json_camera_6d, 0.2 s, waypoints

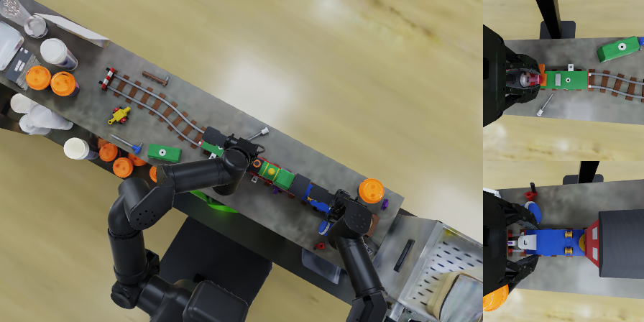R 335 166 1391, 0 8 100, 46 -88 7, 64. L -2 -16 1331, -1 7 100, 46 -89 7, 27. Camera 1438, 0 -8 -100
{"right": {"position": [0.335, 0.166, 1.391], "rotation": [-0.888, -0.459, 0.038, 0.461, -0.885, 0.071], "gripper": 0.064}, "left": {"position": [-0.002, -0.016, 1.331], "rotation": [-0.888, -0.459, 0.021, 0.459, -0.885, 0.071], "gripper": 0.027}}

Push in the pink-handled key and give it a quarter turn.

{"right": {"position": [0.334, 0.166, 1.391], "rotation": [-0.887, -0.460, 0.038, 0.462, -0.884, 0.069], "gripper": 0.024}, "left": {"position": [-0.001, -0.015, 1.332], "rotation": [-0.887, -0.461, 0.022, 0.462, -0.884, 0.070], "gripper": 0.000}}
